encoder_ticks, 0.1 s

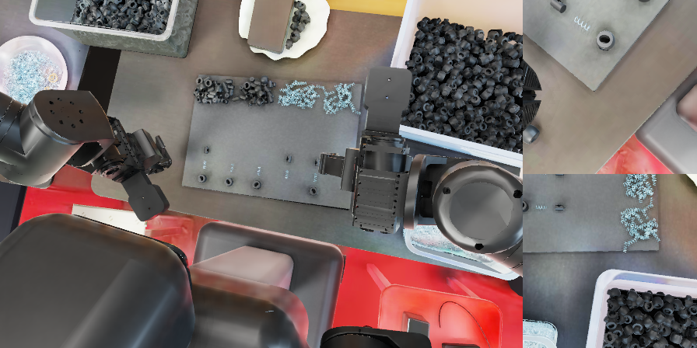R joints 49 -101 -50 -149 -164 24 -75, 271 -214 181, 20 2 -98, 6 -100 -1, 94. L joints -132 34 -155 -154 29 41 -25, 220 181 49, 0 1 -100, -66 75 0, 8. Camera 181 -170 850, 7 18 -98, 19 -97 -16
2605,902,1479,353,184,2323,1199,94,546,2438,283,296,2381,2510,1767,8

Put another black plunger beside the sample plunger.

2605,902,1479,353,184,2323,1199,94,559,2408,310,319,2370,2487,1750,0
